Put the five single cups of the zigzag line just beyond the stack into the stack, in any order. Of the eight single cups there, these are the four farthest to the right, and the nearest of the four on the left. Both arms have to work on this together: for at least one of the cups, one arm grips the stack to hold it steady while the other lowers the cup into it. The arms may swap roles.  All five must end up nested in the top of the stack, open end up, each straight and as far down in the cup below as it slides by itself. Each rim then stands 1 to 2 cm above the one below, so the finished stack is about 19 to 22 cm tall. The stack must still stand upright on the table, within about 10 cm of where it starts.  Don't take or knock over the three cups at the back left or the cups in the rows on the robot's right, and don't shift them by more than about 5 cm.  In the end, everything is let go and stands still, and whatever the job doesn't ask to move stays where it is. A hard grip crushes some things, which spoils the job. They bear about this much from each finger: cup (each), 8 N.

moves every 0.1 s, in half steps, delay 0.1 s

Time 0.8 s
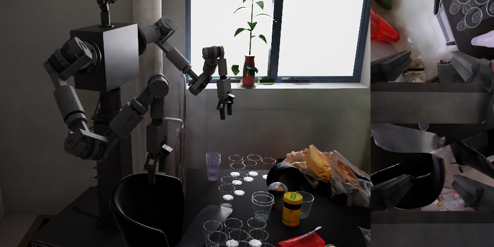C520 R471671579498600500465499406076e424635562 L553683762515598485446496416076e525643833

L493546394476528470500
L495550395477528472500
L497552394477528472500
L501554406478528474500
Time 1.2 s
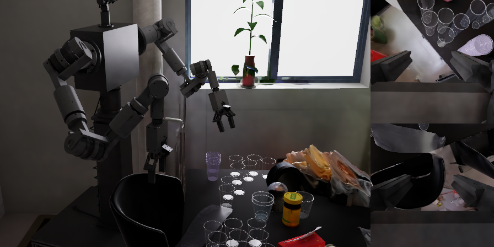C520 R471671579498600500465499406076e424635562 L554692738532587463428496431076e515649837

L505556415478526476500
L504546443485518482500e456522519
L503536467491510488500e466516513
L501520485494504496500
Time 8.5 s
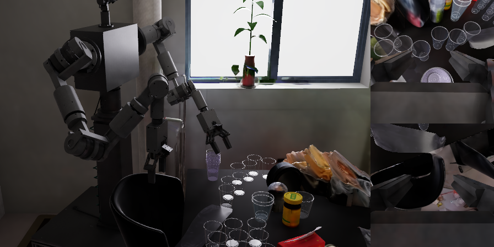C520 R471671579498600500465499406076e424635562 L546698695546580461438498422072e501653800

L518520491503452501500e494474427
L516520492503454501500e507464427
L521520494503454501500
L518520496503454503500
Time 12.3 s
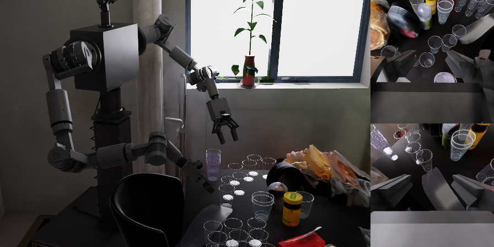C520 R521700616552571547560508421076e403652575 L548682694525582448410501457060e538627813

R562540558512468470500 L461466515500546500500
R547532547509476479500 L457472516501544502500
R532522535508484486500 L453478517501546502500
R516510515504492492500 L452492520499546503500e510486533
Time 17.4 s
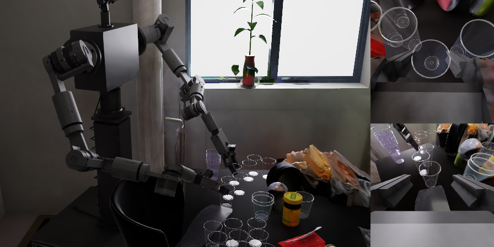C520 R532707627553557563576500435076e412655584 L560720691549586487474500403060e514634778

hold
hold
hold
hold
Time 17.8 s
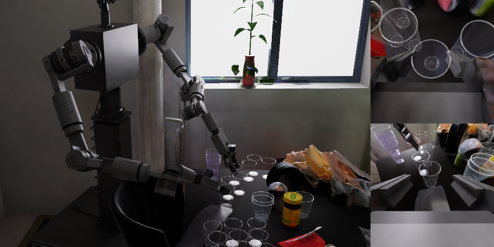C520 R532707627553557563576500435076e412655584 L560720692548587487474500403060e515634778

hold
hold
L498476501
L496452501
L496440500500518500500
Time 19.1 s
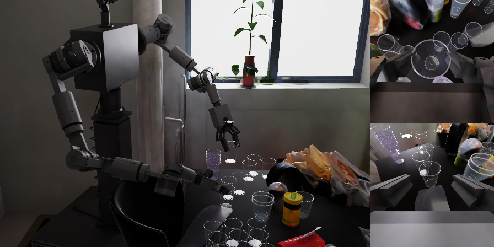C520 R532707627553557563576500435076e412655584 L552689692529587460418501442060e537624802

L470448511498544501500
L465454515500544500500
L461458516500546500500
L456464519498546501500
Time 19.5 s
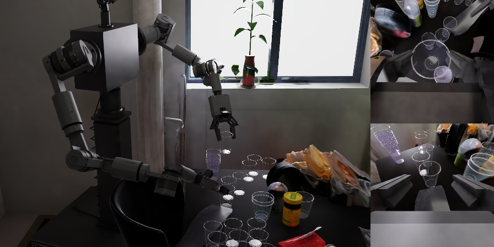C520 R532707627553557563576500435076e412655584 L544679695513587452403501476060e544618810

L453472522500546500500
L450490525501546502500
L448504526501544502500
L466522517500538500500
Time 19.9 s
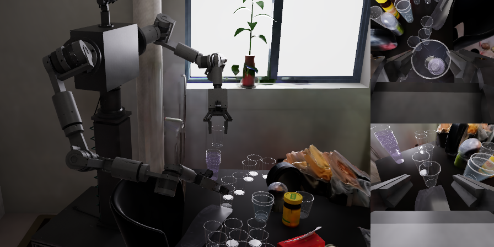C520 R532707627553557563576500435076e412655584 L533675700495587450401501512060e547613817

L482536509500534500500
L491522505501516502500
L498504501
hold
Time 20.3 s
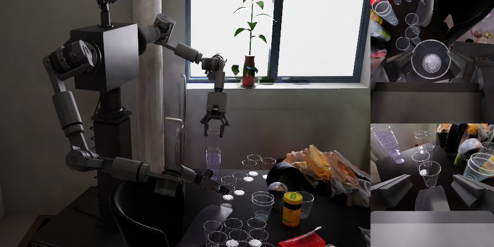C520 R532707627553557563576500435076e412655584 L531680701488587452404501526060e547613818

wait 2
L498516501
L497532499
L500548500
L500560500
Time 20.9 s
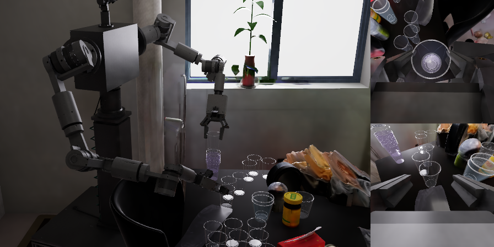C520 R532707627553557563576500435076e412655584 L531686701488586451403501526060e546616819

L498558501
L497550499
L497536499
L498524501
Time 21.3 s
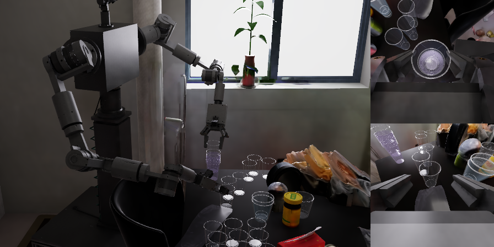C520 R532707627553557563576500435076e412655584 L531696701487587452403500526060e544620819

L501512502500500500514
L500504500500500500514
L500502500500500500511
hold
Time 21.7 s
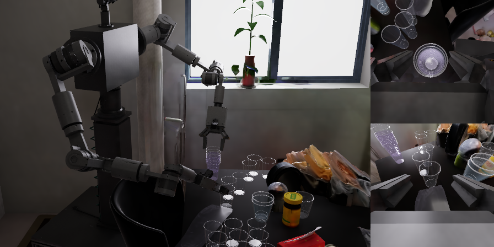C520 R532707627553557563576500435076e412655584 L531698701487587451403500526072e543621820

hold
hold
R506506511 L506498523
R515512522 L513496546
R521518535 L517510551484500504500
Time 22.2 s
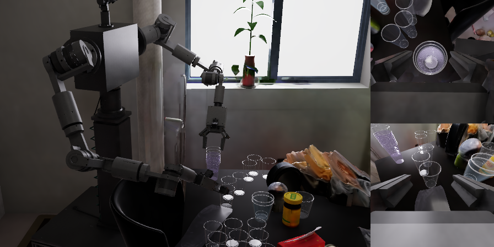C520 R534709629553557563576501435076e413655586 L532698706488586451403501526072e542623826

R527522543 L514522548469500509500
R529528545 L507538531460498513500
R532532541 L502546512454498515500
R528528536 L496548508457498516500
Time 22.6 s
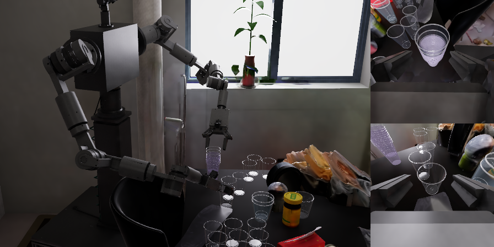C520 R540715637553557563576501435076e418656591 L534704712481567428404503529072e535629844

R516512520 L497528503475494513500
R513512517 L498526501478494515500e437562504
R510510511 L499520498477500508500
R508506510 L492526501473496514500
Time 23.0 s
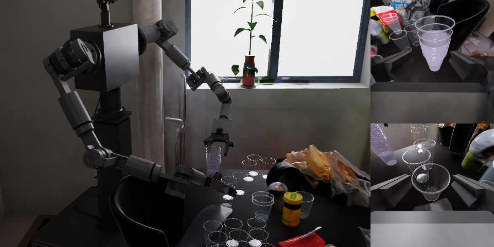C520 R543718641553557563576501435076e422656595 L535710712478552417404503527072e524639849

R508510510 L496532500462498512500
R505506507500500500486 L494522500477498513500
R501502504500500500486 L492500495495498508500
R500502500500500500490 L499496498
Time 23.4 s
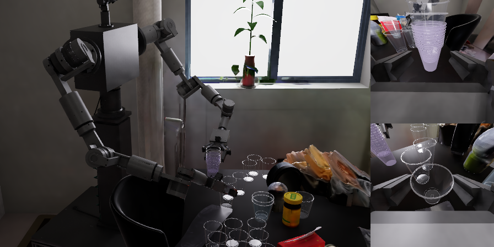C520 R544719643553557563576501435060e423656596 L533715712476535409403501526072e513650843

hold
hold
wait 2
R499476498 L500500487
R500454496 L497500475
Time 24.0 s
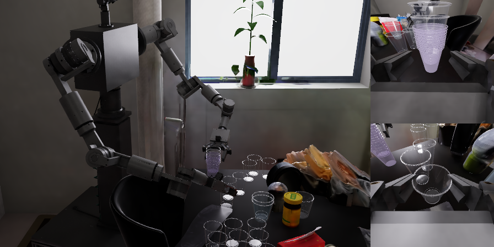C520 R544718643553557563576501435060e423656595 L534715712476535409403500526072e513650842

R497426492 L494500466
R492402490 L491500463
R488398513499504498500 L491498463
R484398538499508498500 L492500467
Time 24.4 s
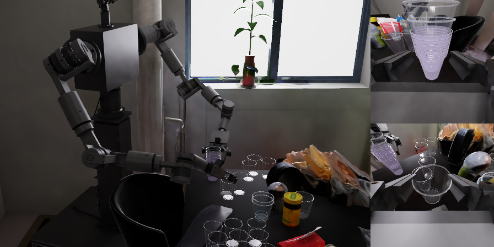C520 R543697643555557562574501433060e421655592 L532714704476534409403500526072e513651838

R483414568497506499500 L493500475
R483428587497504499500 L496498482
R484442600499504498500 L497500492500500500494
R486452606499506498500 L499500496500500500494
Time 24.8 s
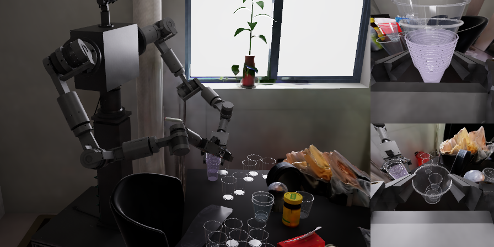C520 R539681660558557558571501429060e420657596 L531714700476534409403500526072e513651835

R486460612499506498500 L499500498500500500494
R487464616499506498500
R488472617500506500500
R488476617500506500500
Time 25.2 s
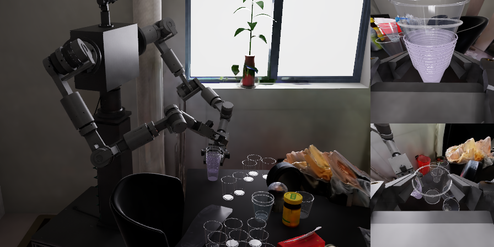C520 R537674684561557555567501425060e422659611 L531714700476534409403500526067e513651835

R489488609
R490500600499504498500
R493512567
R495522538500502500500
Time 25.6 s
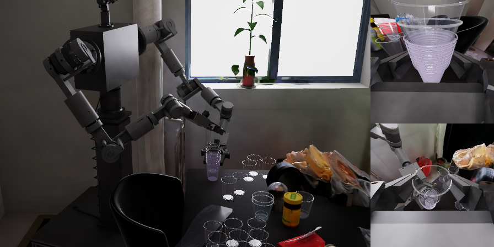C520 R534673706563556554565500424060e423660624 L531714700476534409403500526067e513651835

R500516513
R501502504
hold
hold
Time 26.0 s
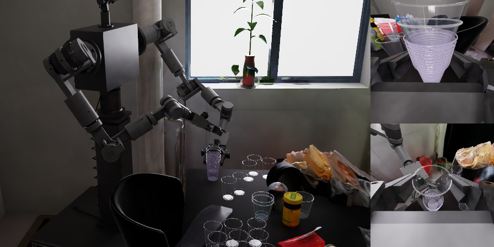C520 R534676706563557552564500423060e422661627 L531714700476534409403500526067e513651835

R501516497
R502532495
R502548495
R503558497
R499556498
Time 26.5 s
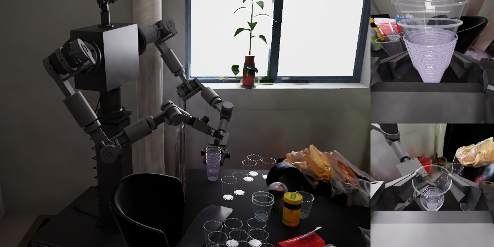C520 R535684706563557553564500423060e419662626 L531714700476534409403500526067e513651835

R499550498
R500536500e496502484
R500524500e500500487
R499514498500500500514
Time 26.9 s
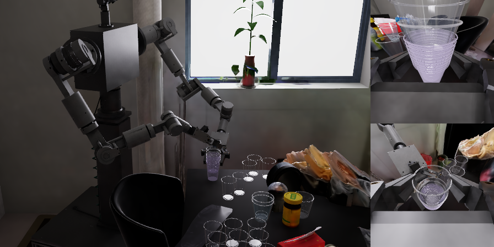C520 R535693706563557553564501423060e417663624 L531714700476534409403500526067e513651835

R500502500500500500514
R500500500500500500510
hold
hold
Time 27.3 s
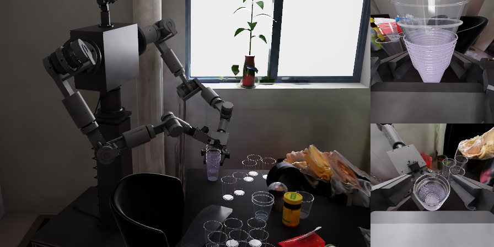C520 R535693706563557553564501423073e417663623 L531714700476534409403500526067e513651835

hold
R488484490
R475468479
R467466450
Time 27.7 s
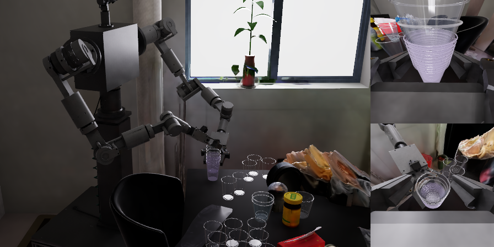C520 R532690704563557553564501423073e415663620 L531714700476534409403500526067e513651835

R464466426
R485502403
R507538391
R511548385
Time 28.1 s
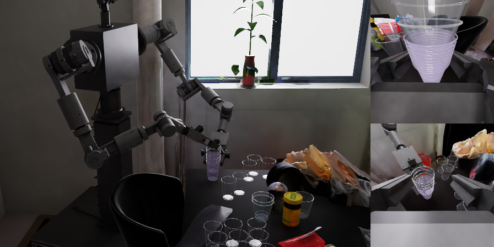C520 R529689685563557553564500423073e410663607 L531714700476534409403500526067e513651835

R511546387
R513548386
R513546386
R518548406
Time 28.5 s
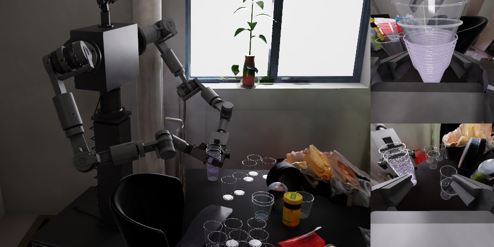C520 R532700661563557553565500424073e407660593 L531714700476534409403500526067e513651835

R525550423
R527540464
R529528504
R516514509
